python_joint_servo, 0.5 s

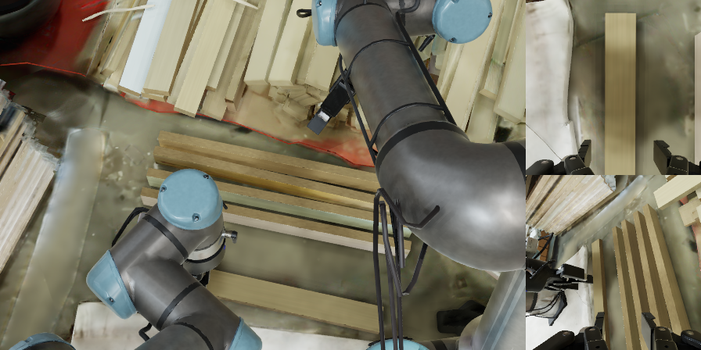R joints -98 -103 -105 -95 128 -246, 411 -207 187, -33 67 -66, 57 -42 -71, 42. L joints 33 -107 147 -130 -90 61, 262 19 70, 0 0 -100, 88 -48 0, 68. Camera -106 28 1263, 39 -11 -92, -27 -96 0
right.servo_j([-1.718, -1.796, -1.830, -1.664, 2.235, -4.285])
right.gripper.move(0.042)
left.servo_j([0.572, -1.860, 2.562, -2.270, -1.571, 1.069])
left.gripper.move(0.068)

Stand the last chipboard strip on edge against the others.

right.servo_j([-1.720, -1.795, -1.831, -1.661, 2.235, -4.286])
left.servo_j([0.514, -1.711, 2.624, -2.480, -1.571, 1.011])
